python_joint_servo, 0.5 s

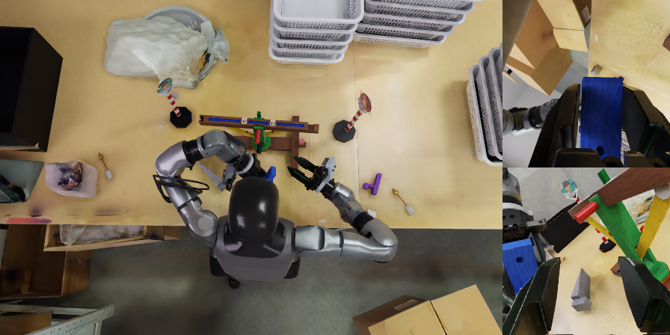R joints -3 -87 30 -32 98 -22 41, 222 -91 211, 48 87 6, 72 -36 -59, 47. L joints -101 57 -58 -14 64 -76 16, 162 -11 212, -31 -63 -71, 88 9 -46, 30. Camera -48 9 1340, 21 2 -98, 10 -100 0
right.servo_j([-0.044, -1.518, 0.521, -0.552, 1.705, -0.382, 0.723])
right.gripper.move(0.047)
left.servo_j([-1.771, 0.996, -1.007, -0.242, 1.114, -1.334, 0.273])
left.gripper.move(0.030)

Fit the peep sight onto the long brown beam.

right.servo_j([-0.283, -1.488, 0.521, -0.367, 1.663, -0.131, 1.147])
right.gripper.move(0.048)
left.servo_j([-1.769, 0.994, -1.003, -0.241, 1.114, -1.334, 0.274])
left.gripper.move(0.000)
